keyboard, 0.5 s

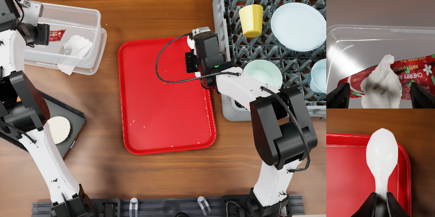R 117 828 449, -13 74 66, 99 3 16, 12. L -422 834 537, -5 82 57, 99 13 -11, 61. Camera 891, 1 95 30, 100 -1 0

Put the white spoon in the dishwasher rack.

R> d2 r59 i3 e1 j1 x12 L> r25 w2 i2 j1
